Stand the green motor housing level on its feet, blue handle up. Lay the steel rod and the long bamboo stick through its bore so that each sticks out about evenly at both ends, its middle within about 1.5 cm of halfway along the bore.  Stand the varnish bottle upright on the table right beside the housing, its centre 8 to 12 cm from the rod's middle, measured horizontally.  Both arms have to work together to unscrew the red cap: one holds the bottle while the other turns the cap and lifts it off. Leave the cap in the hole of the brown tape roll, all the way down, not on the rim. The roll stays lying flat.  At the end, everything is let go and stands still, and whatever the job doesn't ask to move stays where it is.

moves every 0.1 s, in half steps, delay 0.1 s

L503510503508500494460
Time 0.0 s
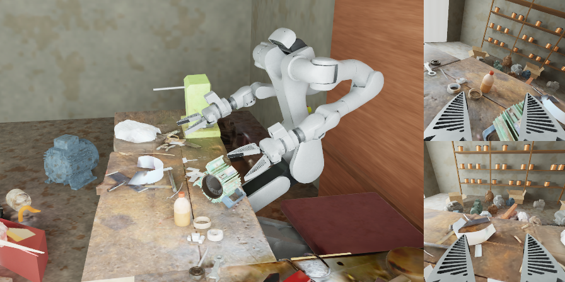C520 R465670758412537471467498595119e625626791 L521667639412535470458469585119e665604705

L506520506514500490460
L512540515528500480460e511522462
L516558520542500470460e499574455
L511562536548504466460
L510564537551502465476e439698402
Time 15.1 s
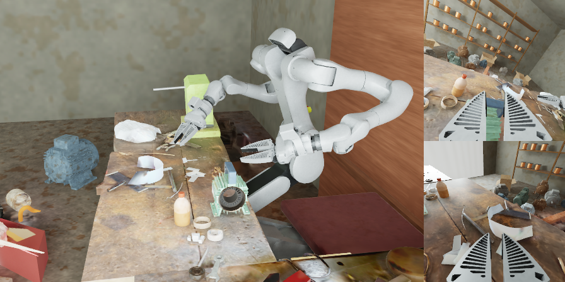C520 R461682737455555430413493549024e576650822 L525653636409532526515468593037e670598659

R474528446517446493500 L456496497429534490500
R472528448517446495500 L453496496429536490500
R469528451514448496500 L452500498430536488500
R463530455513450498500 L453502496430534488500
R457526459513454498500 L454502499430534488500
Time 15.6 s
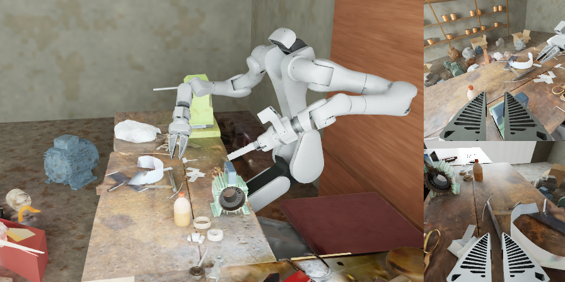C520 R461694723494566425400499507024e539646829 L515653633420555523540521589037e665593641

R449520463512456502500e357470448 L456504499430534488500
R451496476504476506500e412478467 L475506506460522492500
R451472495499496508500 L493506513491508497500
R483488500 L501504503
R496496501 L502504501
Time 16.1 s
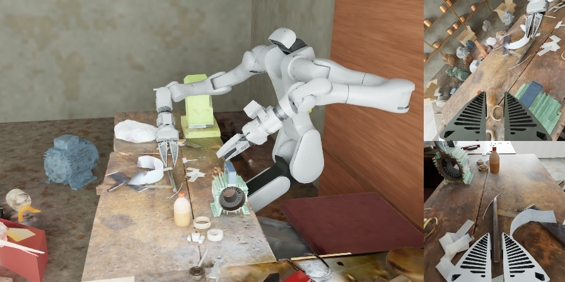C520 R455698718512570430401500483024e516642822 L508653632426566514556548567037e656587628

hold
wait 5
R503508492
R503516486501498503500
R500524483
R500526481499498502500e489496496
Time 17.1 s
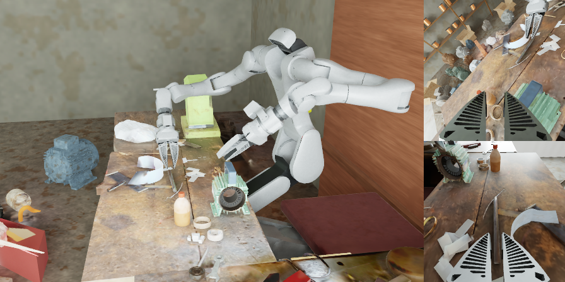C520 R456701716513571431402500482024e516642821 L508653632427567514556548567037e656587628

R499526485e489492500
R491520495
R492516497
R497514497
R497510501
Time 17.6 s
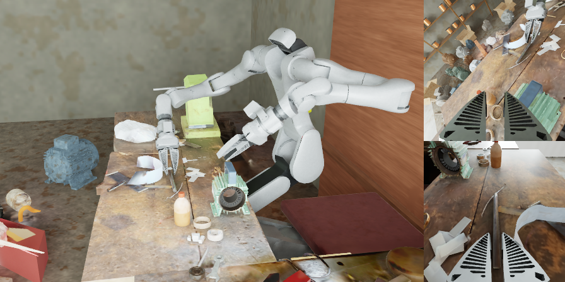C520 R456707714513571431402500481024e515642821 L508653632427567514556548567037e656587628

R496508505e493486508
R497508509e492482512
R489502513
R500500500
R500500500
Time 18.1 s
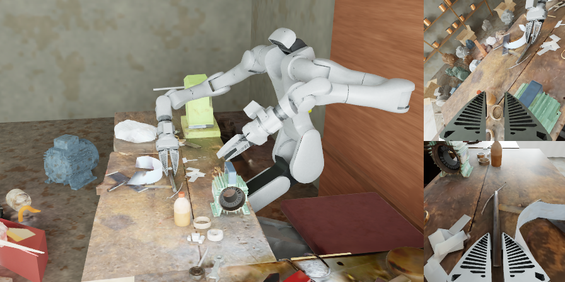C520 R456708715513571431402499481024e515642821 L508653632427567514556548567037e656587628

hold
R497502503
hold
R496502505
R497506509
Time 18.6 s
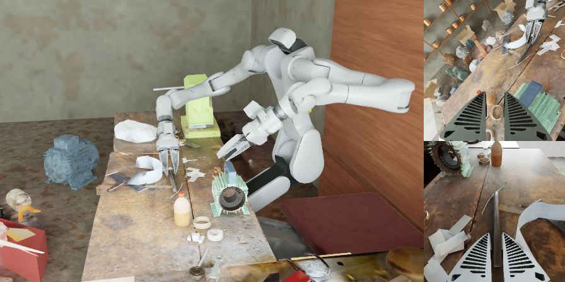C520 R456708715513571431402499481024e515642821 L508653632427567514556548567037e656587628

R496506511
R496506511
R497506509501500498476e495490507
R498504506501500498476e494490506
R492502506502502501488
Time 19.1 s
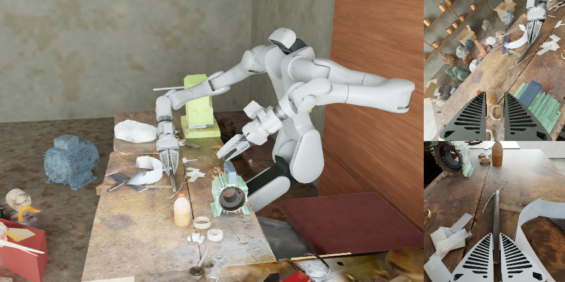C520 R456708716514570430402500480013e515641822 L508653632427567514556548567037e656587628

R494504504501502503488
R497504503502502501488
R499504504
R497504503
R497504503
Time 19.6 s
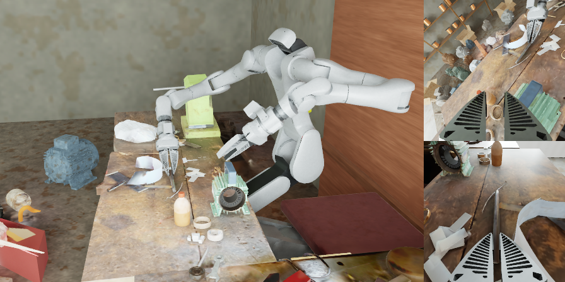C520 R456708716514570430402500480013e515640823 L508653632427567514556548567037e656587628

R497504503
R497504503
R497504503
R497504503
R497504503
R497504503
R497504503
R497504503
R497504503
R497504503
R499490504
R501478503500500500490
R508450503
R515428501
R540428499
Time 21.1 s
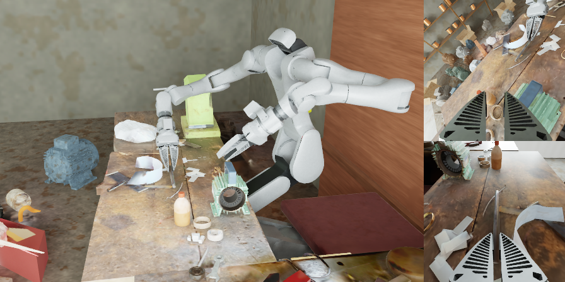C520 R456701717513571430402499481013e515637825 L508653632427567514556548567037e656587628

R565434497
R600460493503502499490
R623486488
R638512483504500495490
R633518479502502494490e558520516
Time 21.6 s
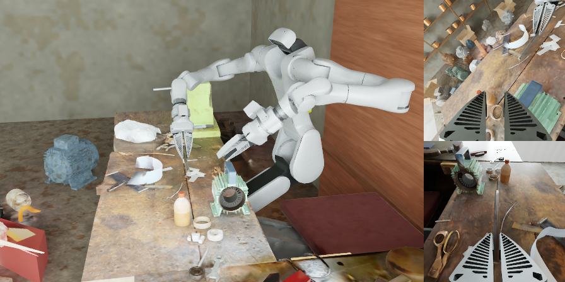C520 R478688712510571430402497483013e522629835 L508653632427567514556548567037e656587628

R623520471e558548499
R620524461501502492490
R604518458
R594514457
R557506471e522530486
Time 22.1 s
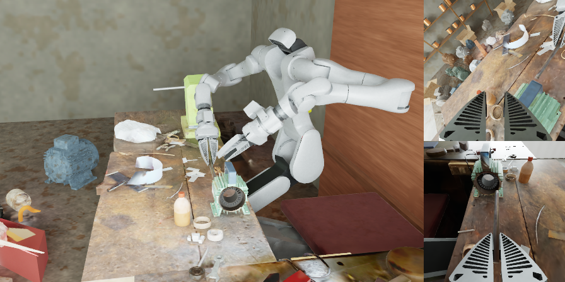C520 R504693704511571431401501484013e531635836 L508653632427567514556548567037e656587628

R515496486e513518492
R499496496
R503496497
R503496499
R501498498
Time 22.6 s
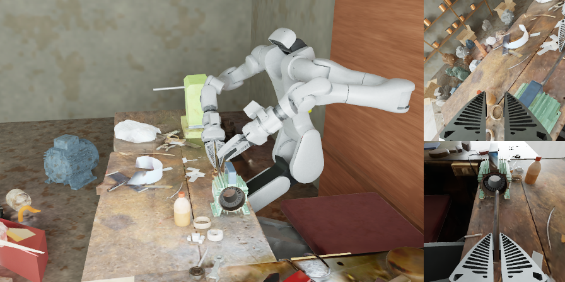C520 R506693703511571431401500484013e533638834 L508653632427567514556548567037e656587628

R503500499
hold
R506500494
R510500489
R515500476498502499490
R516500465
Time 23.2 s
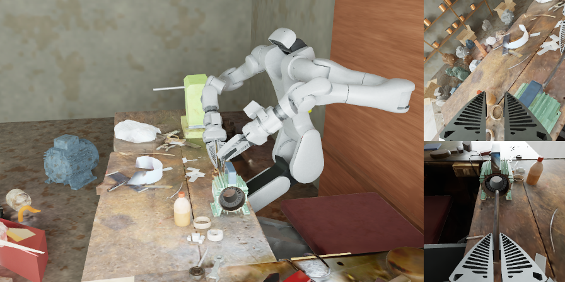C520 R508693701512571430401501484013e532640833 L508653632427567514556548567037e656587628

R512498447
R502496433
R493488423
R491486423
R493488423
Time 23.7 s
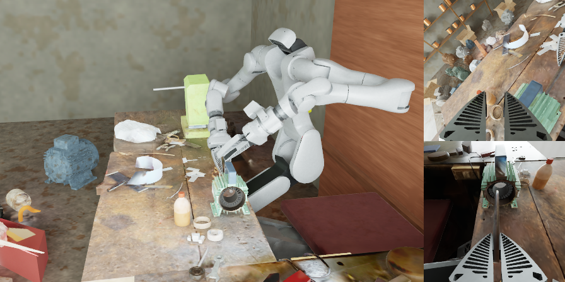C520 R513695687513571431401502484013e527651819 L508653632427567514556548567037e656587628

R495490424
R497492425
R499492425
R499496432e473510431
R498500438e476504443
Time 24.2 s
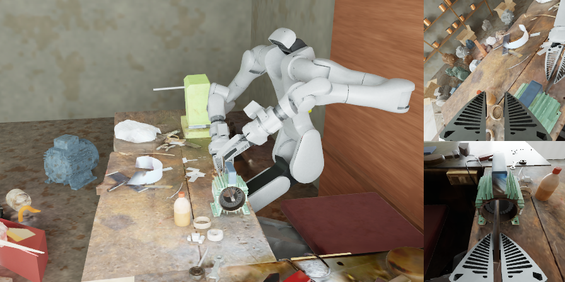C520 R515695668512570430401501485013e522659799 L508653632427567514556548567037e656587628

R498506453
R501510460
R501514466
R499512468
R497504478e485494488
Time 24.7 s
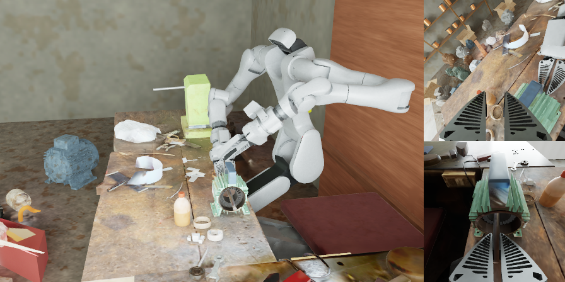C520 R515698659512571430401501485013e519660791 L508653632427567514556548567037e656587628

R497498490e484494497
R494498498
hold
hold
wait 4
R500500500500500500518
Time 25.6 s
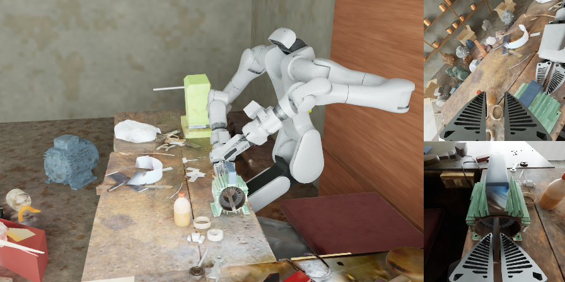C520 R515698657511570430401501485013e518659789 L508653632427567514556548567037e656587628

R500500500500502500518
R500500500502500501516
R504502501
hold
hold
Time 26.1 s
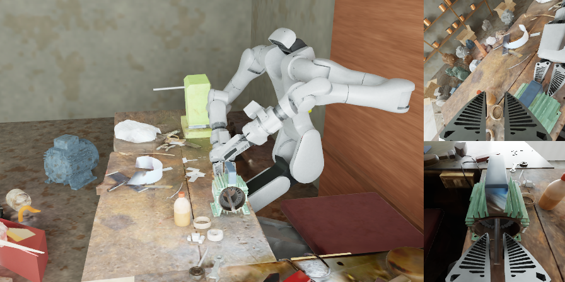C520 R515697657511570430401500485029e518659789 L508653632427567514556548567037e656587628

hold
R500494511
R498486516
R493472533
R494462549500502500500
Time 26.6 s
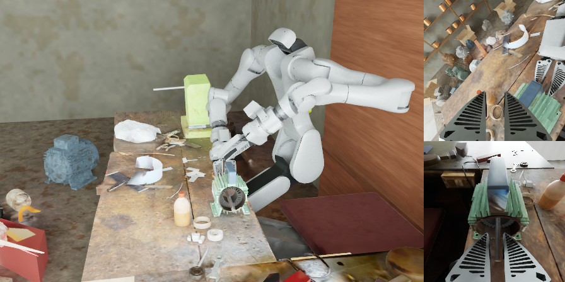C520 R515694660511571430401500485029e518659792 L508653632427567514556548567037e656587628

R478462575499516502489
R464468596497530501489e521484590
R437490620499550504494
R427506629497564503500
R443520637499568497500
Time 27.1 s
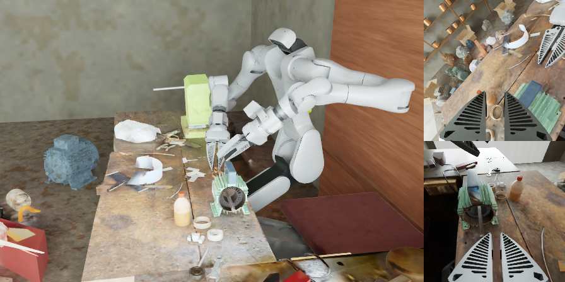C520 R498685684483567428402496520018e531657808 L508653632427567514556548567037e656587628

R454520632498568495500e663484585
R452518630496568494500e651462583
R444518629497566497500
R446520625497564497500
R442518622497562497500e617474505
